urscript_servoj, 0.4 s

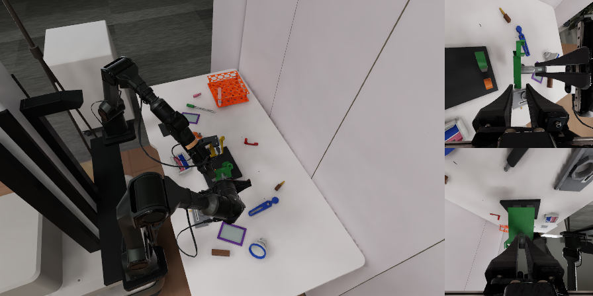R joints -6 99 -48 69 56 44, 321 -159 144, 21 77 -60, -98 17 -12, 11. L joints -56 113 -76 5 20 -52, 293 -108 135, 35 -49 -80, -21 -87 44, 23. Camera 134 -627 959, 22 58 -78, 93 -36 0
servoj([-0.0973, 1.7249, -0.8300, 1.2010, 0.9830, 0.7596]) # right
rq_move(227) # right
servoj([-0.9777, 1.9693, -1.3233, 0.0955, 0.3507, -0.9018]) # left
rq_move(195) # left

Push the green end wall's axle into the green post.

servoj([-0.0973, 1.7249, -0.8300, 1.1995, 0.9830, 0.7596]) # right
rq_move(255) # right
servoj([-0.9673, 2.0112, -1.3578, 0.0832, 0.3495, -0.8927]) # left
